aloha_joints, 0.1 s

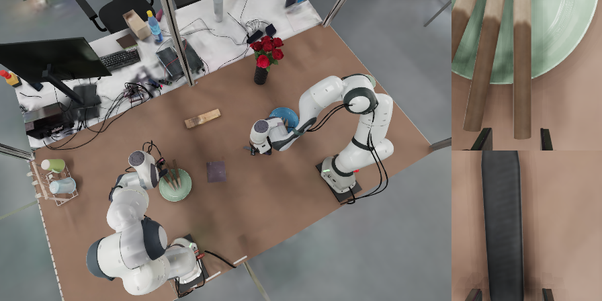R joints -9 36 54 -130 -48 143 -148, 341 -140 21, -3 1 -100, -74 67 3, 48. L joints -14 5 3 -144 2 156 158, 485 441 102, 11 2 -99, -18 98 0, 41. Camera 56 210 1343, 26 -14 -96, -46 -89 0
[-0.237, 0.094, 0.056, -2.521, 0.039, 2.719, 2.763, 0.46, -0.148, 0.622, 0.934, -2.274, -0.840, 2.487, -2.584, 0.55]

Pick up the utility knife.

[-0.237, 0.094, 0.056, -2.521, 0.039, 2.719, 2.763, 0.46, -0.130, 0.632, 0.914, -2.271, -0.898, 2.488, -2.553, 0.55]
